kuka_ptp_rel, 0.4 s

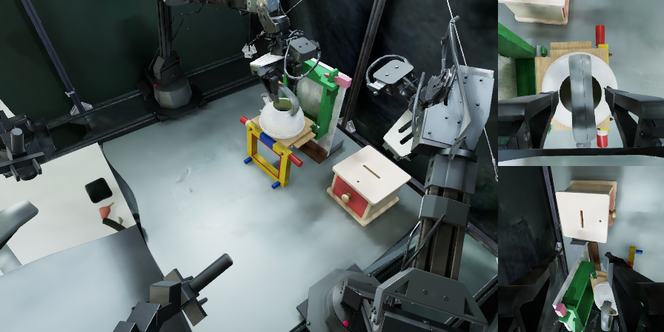R joints -53 -39 13 1 89 -52, 177 -334 353, 35 28 -89, -93 5 -36, 45. L joints 21 12 -20 -7 77 13, 146 5 267, 1 -37 -93, -99 -10 3, 49. Camera -311 -529 794, 35 55 -76, 84 -55 -1

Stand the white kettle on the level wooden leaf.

R: PTP_REL {A1 0.27, A2 -0.31, A3 0.32, A4 -0.41, A5 -0.30, A6 0.21}
R: GRIP(46.2)
L: PTP_REL {A1 0.52, A2 -0.73, A3 -4.87, A4 -0.19, A5 5.95, A6 -0.18}
L: GRIP(49.6)
